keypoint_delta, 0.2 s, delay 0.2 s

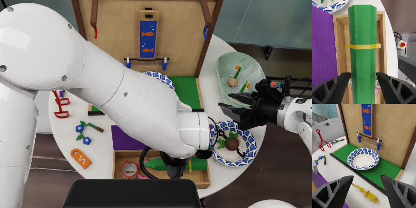R 238 593 398, -62 47 63, 73 5 69, 37. L 103 715 255, 14 98 11, 0 11 -99, 35. Camera 847, 5 84 54, 100 -6 0

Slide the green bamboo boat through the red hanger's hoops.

R479496498482484487487510489 L456453491541485557544488486
